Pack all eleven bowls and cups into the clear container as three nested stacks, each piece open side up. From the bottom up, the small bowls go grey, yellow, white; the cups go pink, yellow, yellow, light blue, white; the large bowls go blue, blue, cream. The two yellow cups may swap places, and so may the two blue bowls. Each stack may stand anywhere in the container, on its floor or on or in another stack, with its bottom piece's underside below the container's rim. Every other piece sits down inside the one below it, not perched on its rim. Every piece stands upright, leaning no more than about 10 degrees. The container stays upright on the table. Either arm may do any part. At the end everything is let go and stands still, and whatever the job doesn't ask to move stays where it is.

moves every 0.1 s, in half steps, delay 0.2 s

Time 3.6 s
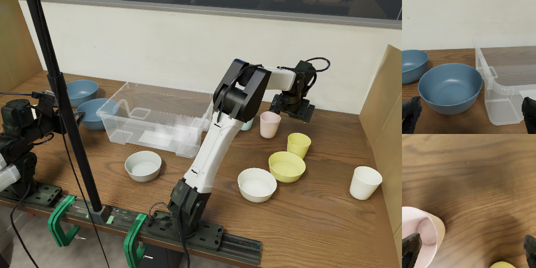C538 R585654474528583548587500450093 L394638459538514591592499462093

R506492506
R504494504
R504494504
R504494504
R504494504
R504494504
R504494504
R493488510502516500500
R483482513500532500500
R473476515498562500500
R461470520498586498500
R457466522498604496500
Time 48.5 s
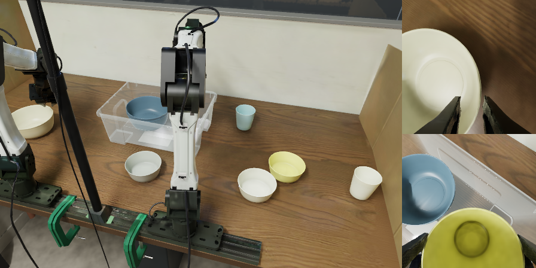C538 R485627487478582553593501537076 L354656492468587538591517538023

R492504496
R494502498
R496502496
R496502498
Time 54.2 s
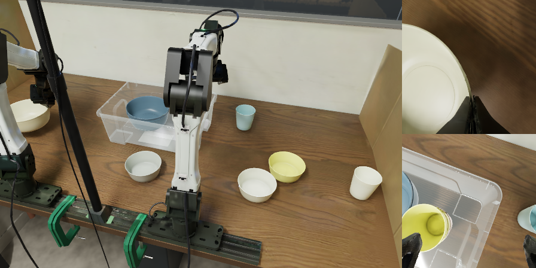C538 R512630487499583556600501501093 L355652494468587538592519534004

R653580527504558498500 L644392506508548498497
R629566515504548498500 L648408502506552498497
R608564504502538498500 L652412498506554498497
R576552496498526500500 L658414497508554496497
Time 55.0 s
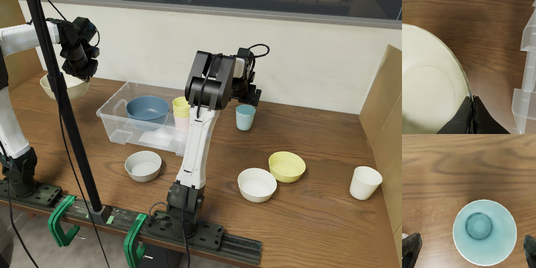C538 R543653495520582553593500463093 L405628492494587548596518479004

R518504493 L666458471504554496497
R518502493 L664472467504552496497
R518502493 L666484465504550496497
R518502493 L654516469502544496497
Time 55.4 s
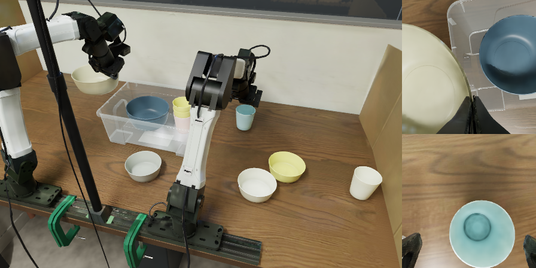C538 R543653495521583553593500463093 L432624488508587548586518452003

R518502493 L644538474502538496497
R516502495 L613546484504528496497
R510502497 L589544491504520496497
R504498500 L558526495504514494497
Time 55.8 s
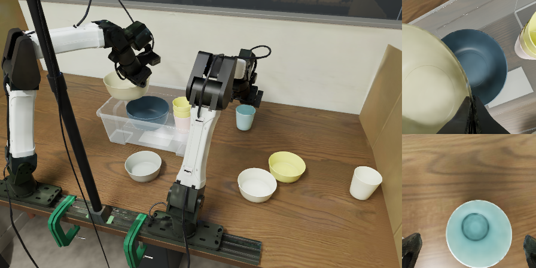C538 R544654494522583552592500461093 L455633484518588544574518435003

R502496500 L538520494502510496497
R502496500 L522510493502506498497
R502496500 L513506491
R502496500 L511502491
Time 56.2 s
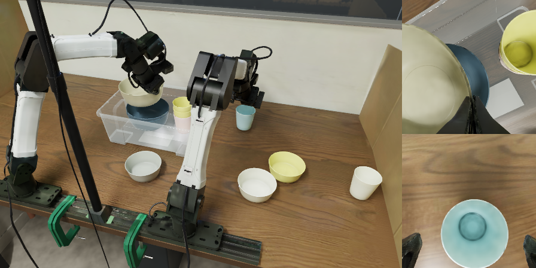C538 R545654494522583551592500461093 L462637485522587545571518432003

R502496500 L508500492
R502496500 L508500492
R502496500 L508498492
R502496500 L508498492
R500496502 L508498492
R500496502 L508498492
R500494502 L508500492
R500494504 L506500492
R500496504 L502500496
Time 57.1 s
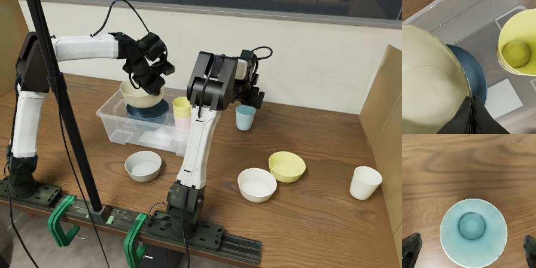C538 R545654494522583551592500461093 L463638484522587545571518431003

R500494504
R500494504
R500494504
R500494504
R500494504
R500494504
R500494504
R500494504 L500496498
R500494504
R500496502 L500496500
L500494500
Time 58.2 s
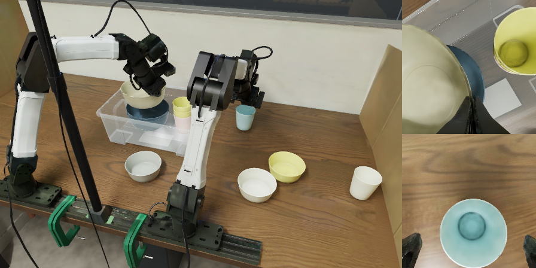C538 R545654494522583551592500461093 L463638483522587545570518431003

L500494500
L500494500
R502510504 L500506500
R504520506 L500518500
R507536510 L498538500
R509548513 L498550498
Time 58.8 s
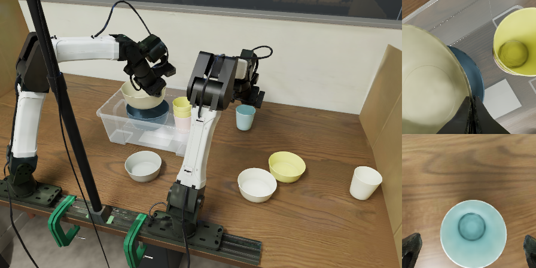C538 R545654494522583551592500461093 L464640483523586545570518431003

R507550510 L496558498
R506546506 L496562498
R504538502 L496556498
R502532500 L496552498
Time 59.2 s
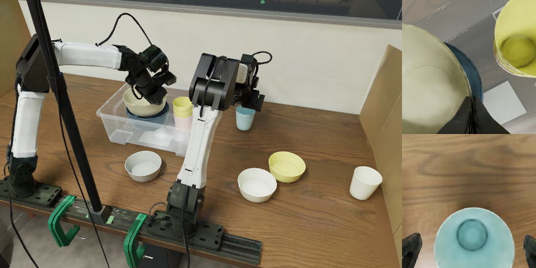C538 R546660497522582552592500461093 L464649484524586546570518431003

R502524498 L496542498
R500520494 L494534500
R500518494 L494524500
R500516494 L494516502
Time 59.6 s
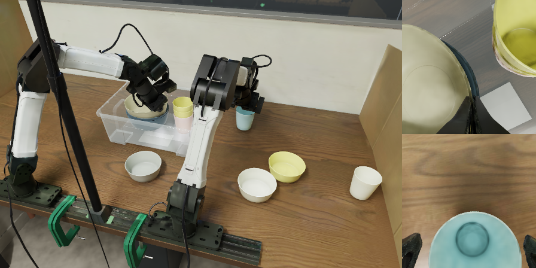C538 R547662498522582552592500461093 L464655483524586546570518430003

R500516494 L494512502
R500516494 L496512502
R500518494 L496512502
R500516494 L496512502
R500518492 L496512502
R500518494 L496510502
R500518494 L496508502
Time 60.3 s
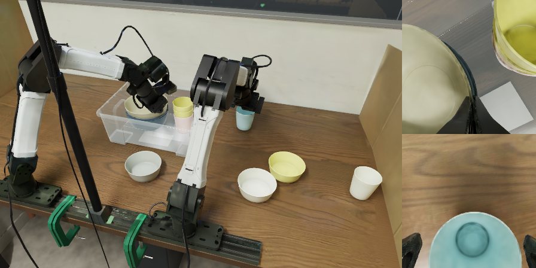C538 R547662498522582552592500461093 L464656483524586545570518430003

R500518492 L496504502
R500518494 L496502502
R500518492
R500516494
R500518492
R500516494
R500518494
R500518494
R500516494
R500516494
R500518494
R500516494
R500518494
R500516494
R500516494
R500516494
R500518494498500502469 L506472504504500494520
R500516494498500502469 L513446511509500488520
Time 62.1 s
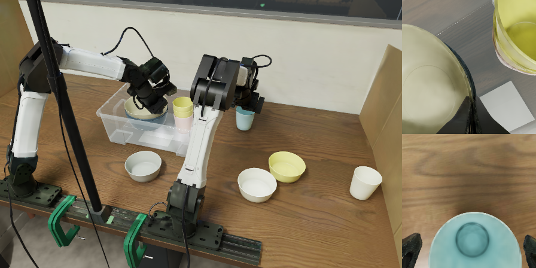C538 R547662498522582552592500461093 L464657483523586545569518430003

R504486502504500498485 L512432505509502488514
R507456510510500495486 L510418499507502490500
R506440508510500495486 L505382482509506490500
R506424508510500497490 L507344474511510485500
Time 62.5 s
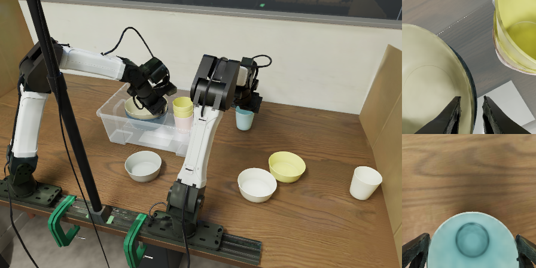C538 R547662498522582552592500461076 L463657482521588544569518430023

R502378502510500495490 L501332440513524485500
R498336500514500495490 L493342407513536487500
R478302491518496493490 L481398373508554494500
R461282484521494491490 L466460350502564506500
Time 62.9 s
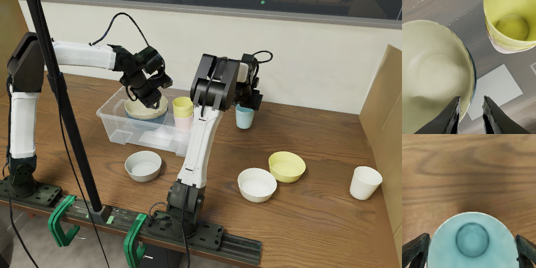C538 R546656496521585549592500461076 L460640474525586544564519426023

R428302470518488493490 L459518341495572516500
R402334464514484495490 L461544342493578518500
R368370459508476498490 L468552348495582514500
R356390458506472498490 L480550353498584508500
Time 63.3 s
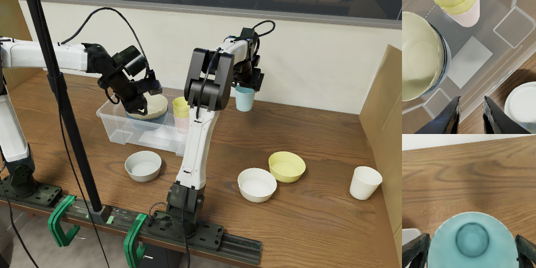C538 R539630490521583552593500463076 L452641449529590534536522409023

R344402463508468498490 L496550364500582504500
R336412467508464500490 L505556372498578504500
R333442483504460500490 L512550394498564500500
R334466497504460500490 L515542413498552498500
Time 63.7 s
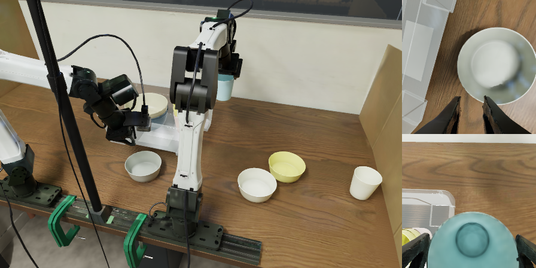C538 R515617486511583554598500480076 L448654427532593520495522403023

R361488510504466500490 L515526439496536496500
R387502514506472500490 L515516455496524496500
R427510514506482500490 L512508471496516496500
R449522509502488500490 L507502478496510496500
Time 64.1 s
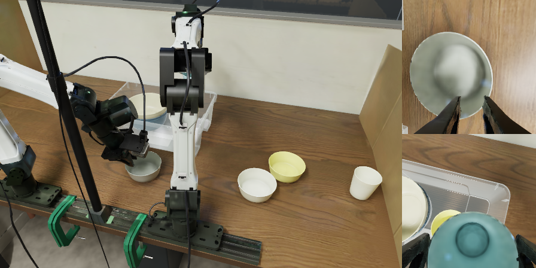C538 R491616486501583555600500499076 L450661417535593514476523406023

R470528498496492500490 L507496486494508496500
R480524495496494500490 L509494488494508496500
R484518495 L509492488494508496500
R484516495 L509492486496508496500
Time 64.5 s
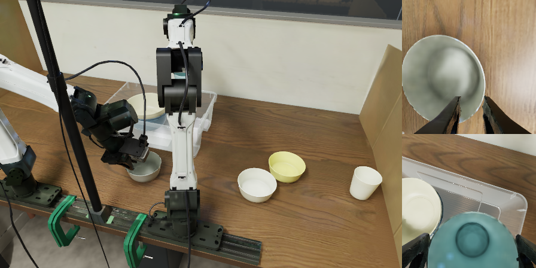C538 R487617488498582557600500503076 L450662416535593513474523406023

R486514495 L509492488496506496500
R484514495 L509492490496506496500
R484514495 L509492490496506496500
R484514495 L509492490496506496500
R484514495 L509492488496506496500
R484512495 L509492488496506496500
R488508495 L509492490496506496500
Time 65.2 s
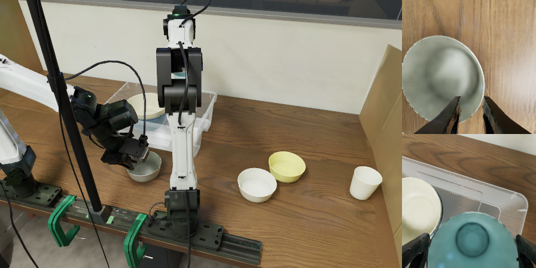C538 R487618488498582557600500503076 L450662416535593513473523406023

R494502498 L509492490496506496500
R496502498 L509492490496506496500
R496502498 L509492490496504496500
R496502498 L508492492496504496500
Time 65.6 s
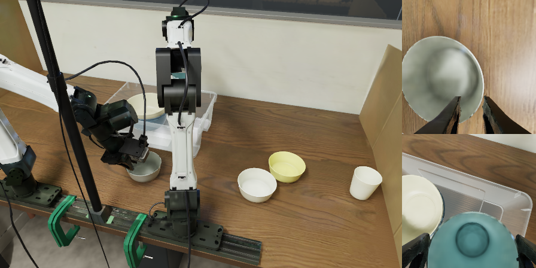C538 R486618488498583556600500504076 L450662416535593512473522406023

R496502498 L508492492496504496500
R496502498 L508492494
R496500498 L508492494
R496498498 L506492496
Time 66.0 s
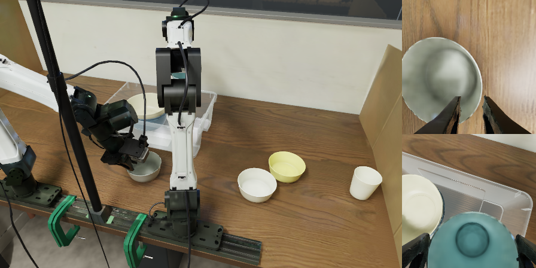C538 R486619488498583556600500504076 L450662415535593511472522406023

R496496498 L506492496
R496496500 L506492496
R498496500 L508492496
R500496500 L506492496
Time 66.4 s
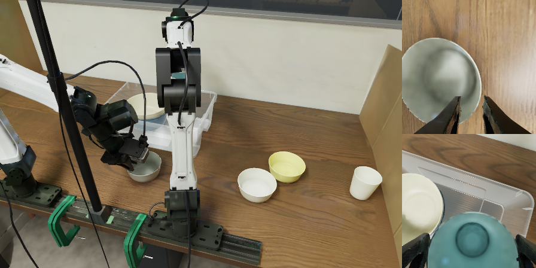C538 R485619488498583556600500505076 L450662415535593511472521406023

R500496500 L506492496
R500496498 L506492496
R500504498 L506492496
R500514500 L506492496
R502532498 L506492498
R502542498 L506492498
R502550492 L506492498
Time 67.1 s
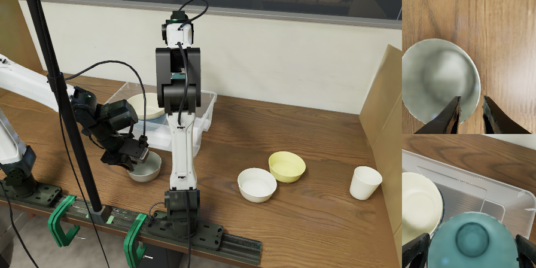C538 R485623489498583556600500505076 L450662414535593510471521406023

R502546492 L506492500
R502538492 L506492500
R502528492 L506492500
R502514494 L506492500
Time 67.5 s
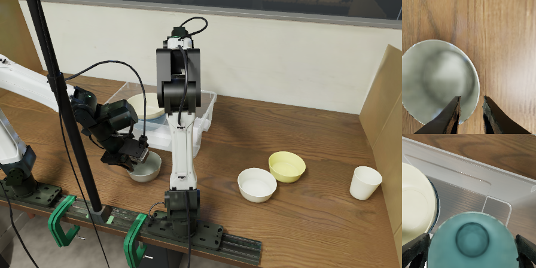C538 R485637488498584554600500505076 L450662414536593510471521406023

R502506494 L506494500
R502498494 L506492500
R504496492 L504494500
R504496492 L504494500
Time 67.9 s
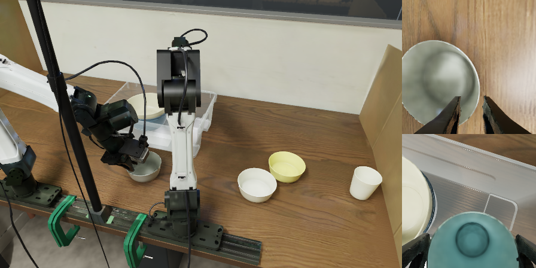C538 R485641488497583555600500505076 L450662414536593510471521407023

R504494494 L504494500
R504494494 L504494500
R504494494 L504494500
R504494494 L504494500
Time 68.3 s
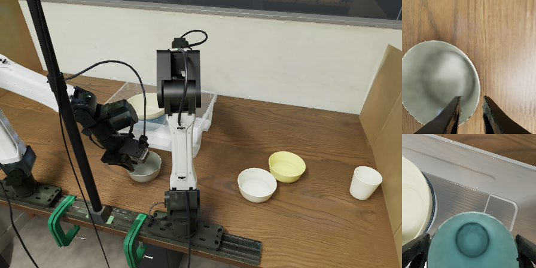C538 R485641488497583556600500505076 L450662414536593510471521407023

R504494494 L504494500
R504494494 L504494500
R504494494 L504494500
R504494494 L504494500
R504494496 L504494500
R502494498 L504494500
R502494498 L502494500
R502494498 L504494500
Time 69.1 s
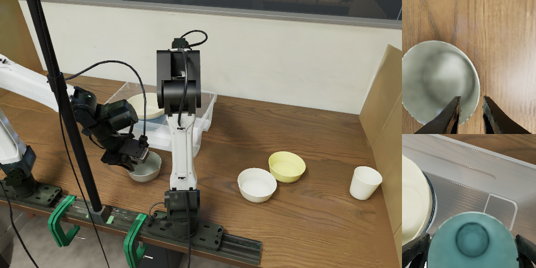C538 R485641488497583556600500505076 L450661414536593510471521407023

R502494498 L504494500
R502494500 L502494500
R504494500 L502494500
R502494500 L504494500
R502494500 L502496500
R502494500 L502496500
R502494500 L502496500
R502494500 L502496500
R502494500 L502496500
R502494500 L502496500
R502494500 L502496500
R502494500
R502494500
R502494502
R500496502
R500496502
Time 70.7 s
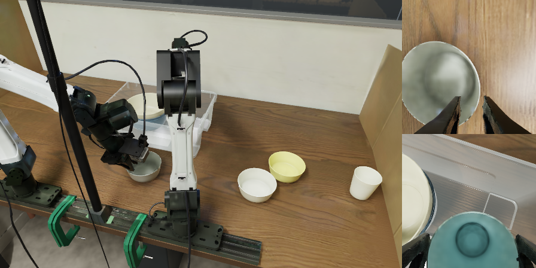C538 R485641487497583556600500505076 L450661414536593510471521407023

R500468508508502502518
R499442512516502503518
R498426506514500503512
R498422500512500503500
R509398484510504503500
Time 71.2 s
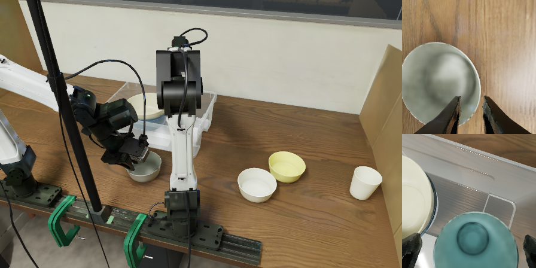C538 R485637486497582558600500505093 L450661414537592510471521407023

R518376469510506503500
R557378449512516501500
R596390437514526501500
R628438427506538502500
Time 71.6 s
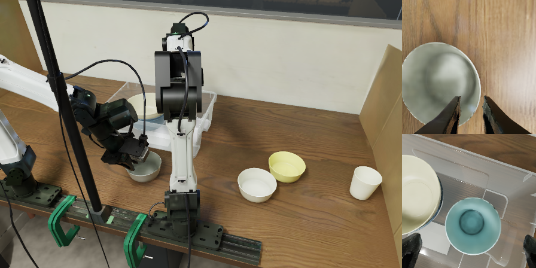C538 R487622479498582558600500504093 L451661414537592510471521407023

R638478424500542502500
R643512422496546502500
R645530418492548504500
R647526420496550504500
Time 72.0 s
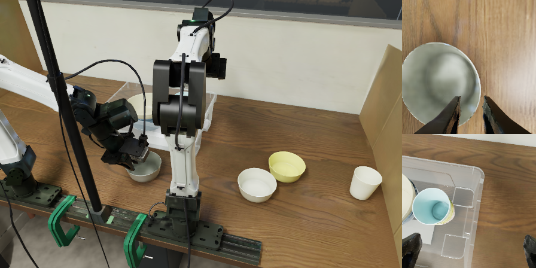C538 R511612465512579560598499481093 L451661414537592510471521407023

R647518418500552502500
R647516420502552502500
R648514424504552500500
R650516426504552500500
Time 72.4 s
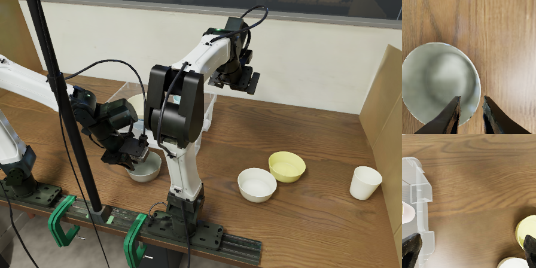C538 R536614450529580553588499453093 L451661414537592510471521407023

R650520426504550500500
R652526426504548500500
R656538431502546500500
R658550433502542502500
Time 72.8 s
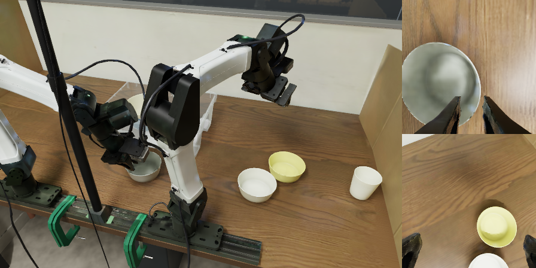C538 R562613435547576545570499428093 L451661414537592510471521407023

R658550433502540502500
R658554435502536500500
R662550441504534498500
R657566447504530496500
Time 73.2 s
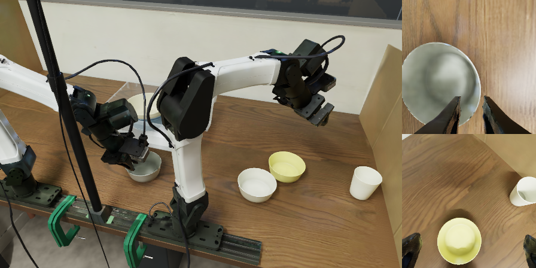C538 R587620422557575533550499413093 L451661414537592510471521407023

R651584450504526496500
R633610455502522500500
R618626461502518500500
R594616471502514500500
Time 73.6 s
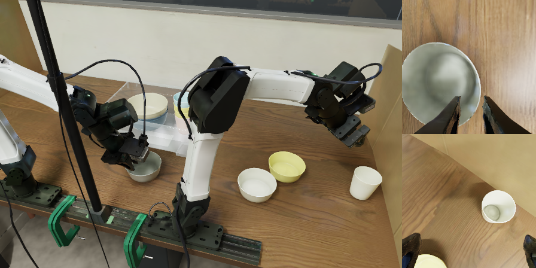C538 R611632413565572525536500407093 L451661414537592510471521407023

R572608474500510502500
R549592479500508506500
R537582480500506506500
R527560487500504506500
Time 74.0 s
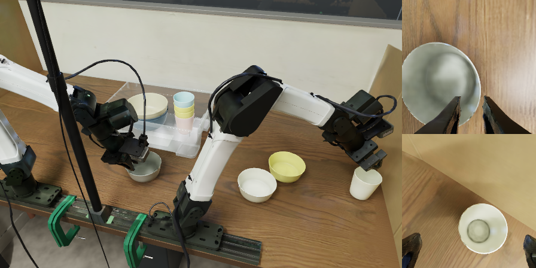C538 R623646409568570521530500405093 L451661414537592510471521407023

R518542493
R514534495
R514532497
R514532497
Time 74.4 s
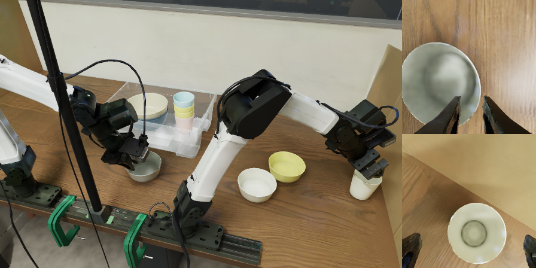C538 R625649408567571520529500404093 L451661414537592510471521407023

R514532497
R514532497
R514532497
R512522497
R510506499
R510492501
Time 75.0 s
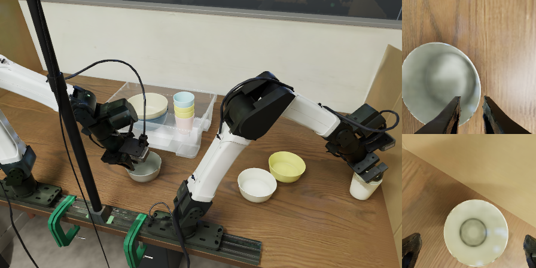C538 R625654407565573519529500404093 L451661414537592510471521407023

R508490502
R508490502
R508492500
R508492500
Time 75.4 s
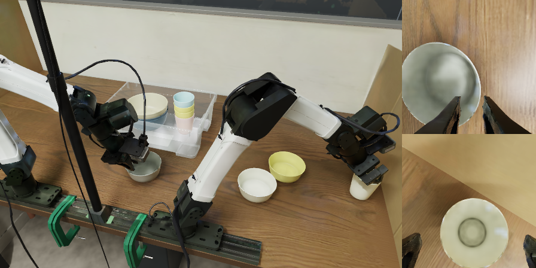C538 R626654407566573519528500404093 L451661414537592510471521407023

R506492502
R506494502
R506494502
R506494502
R506494502
R506494502
R506494502
R504498500
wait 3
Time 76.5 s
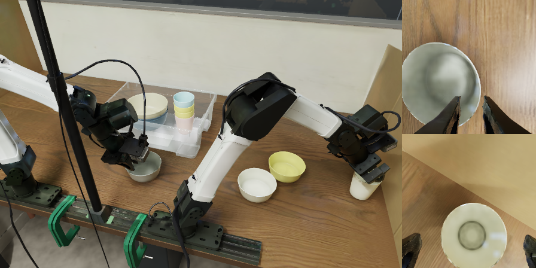C538 R626653407566572519528500404093 L451661414537592510471521407023

R506512500
R512520499
R516534499500502500500
R518542501
R514540503
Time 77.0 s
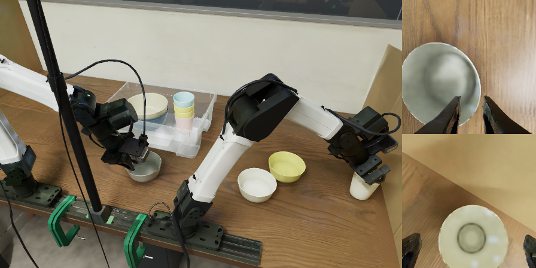C538 R628656407567572519528500404093 L451661414537592510471521407023

R510536503
R508522502
R508514502
R504506500
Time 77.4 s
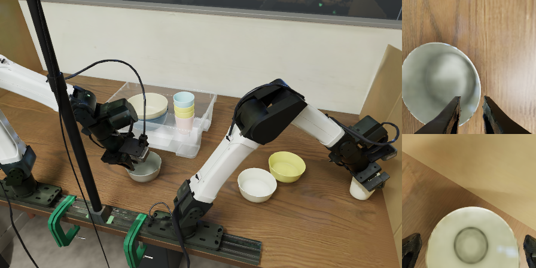C538 R630662408567572519528500404093 L451661414537592510471521407023

R502502500
hold
hold
R500502500500502500469 L504512500500500500510
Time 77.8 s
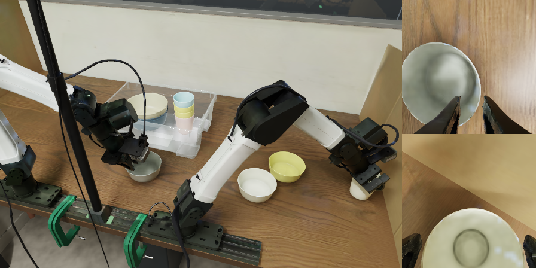C538 R631663408567572519528500404093 L451661414537592510471521407023

R500502500500502500469 L506524500500500500510
R510470503502500494485 L506542498
R518438507505500488486 L496564498500500506500
R516424505505500488486 L482578495499500512500
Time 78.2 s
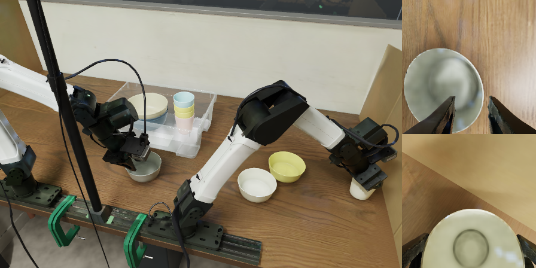C538 R631663408567572519528500404076 L454660415542590510472524407032

R506420502502500492490 L472580494499500516500
R473400513502498494490 L472566496499500514500
R451366523502494492490 L474558499499498514500
R413350549505486488490 L474548499499498512500
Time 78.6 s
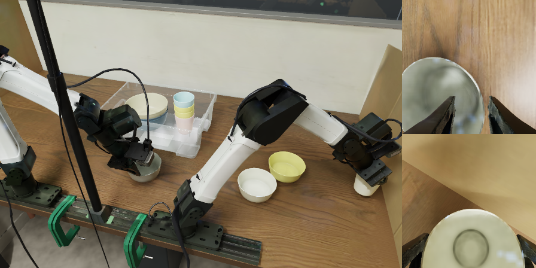C538 R632659408567572519528500404076 L455667414542590510472523407032

R382356572505478488490 L474542499499498512500
R347404588502472496490 L472538498499498512500
R335448587498470506490 L474536499499498512500
R333468579495468510490 L474536499499498512500
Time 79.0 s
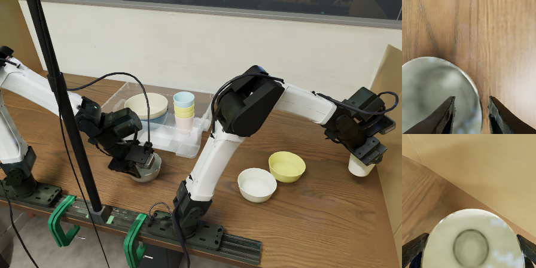C538 R618637416569568526536500407076 L455668414541590510472523407032

R337464577498468508490 L474536499499498512500
R339446577500466504490 L474536499499498512500
R341432577502464500490 L474536499499498512500
R342430575502462498490 L478530499499498510500
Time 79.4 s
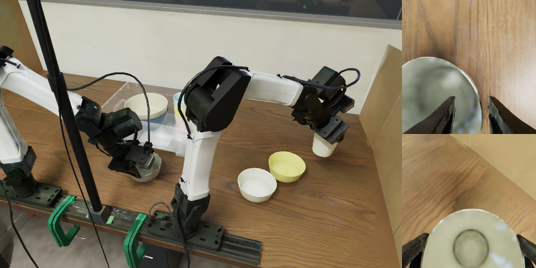C538 R593632430559573536552499415076 L454669414541591510471523407032

R340436573502460498490 L488516499
R338442571502458500490 L496506502
R340446569502458500490
R342440571502456500490
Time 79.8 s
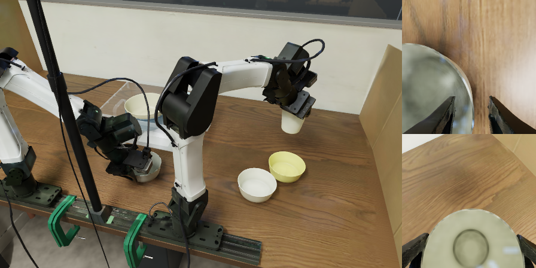C538 R569622444549572548570499429076 L452672414537593509471521407032

R346430574504456498490
R348420576508454496490
R346420574510454497490
R344428571508454498490
